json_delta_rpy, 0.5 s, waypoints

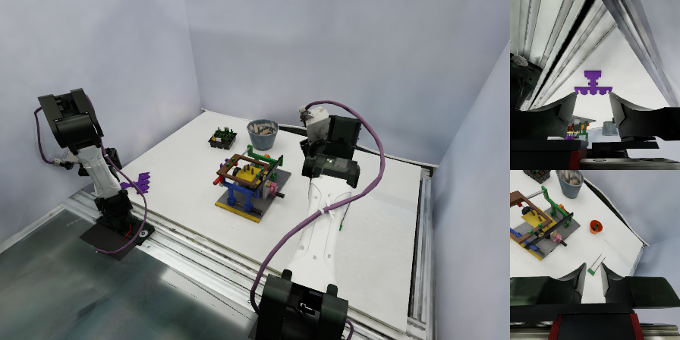R 276 -235 266, 81 41 -42, 56 -75 35, 30. L 127 472 69, 1 -2 -100, 73 68 -1, 71. Camera -290 -340 692, 68 37 -63, 47 -88 -1

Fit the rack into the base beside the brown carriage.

{"right": {"position": {"x": 5.3, "y": -2.2, "z": -1.8}, "rotation": {"roll": -0.1, "pitch": -0.1, "yaw": -0.9}, "grip": 0.35}, "left": {"position": {"x": -4.7, "y": 1.6, "z": -7.8}, "rotation": {"roll": 0.6, "pitch": 1.6, "yaw": 0.0}}}
